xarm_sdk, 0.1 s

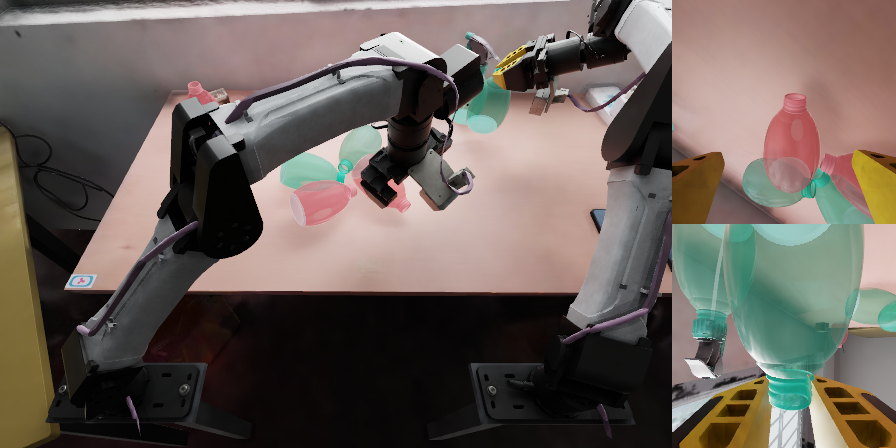R 552 -329 180, 45 73 -51, -88 47 -9, 24. L 322 -120 118, 27 -14 -95, -62 73 -29, 93. Camera -87 -6 545, 59 1 -81, 0 -100 -1
right.set_servo_cartesian([552.1, -329.4, 180.0, -170.1, 58.7, -109.9])
right.set_gripper_position(218)
left.set_servo_cartesian([322.0, -119.6, 118.0, -163.2, 6.3, -137.5])
left.set_gripper_position(841)

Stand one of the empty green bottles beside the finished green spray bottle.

right.set_servo_cartesian([553.8, -328.6, 167.7, -178.8, 60.5, -118.3])
right.set_gripper_position(175)
left.set_servo_cartesian([314.9, -121.6, 110.3, -164.5, 7.5, -139.7])
left.set_gripper_position(842)
